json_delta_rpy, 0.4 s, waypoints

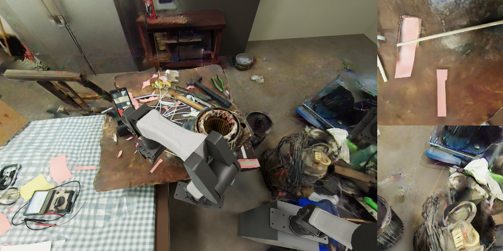R 310 -308 211, 70 -27 -66, -36 -93 1, 46. L 58 411 110, 3 2 -100, -35 -94 -3, 38. Camera -122 191 728, 51 15 -84, 27 -96 -1

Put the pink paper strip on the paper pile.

{"right": {"position": {"x": -0.3, "y": 0.3, "z": -0.1}, "rotation": {"roll": 0.0, "pitch": 0.0, "yaw": 0.6}}, "left": {"position": {"x": -6.9, "y": 0.2, "z": -13.1}, "rotation": {"roll": -1.7, "pitch": 2.0, "yaw": 0.1}}}
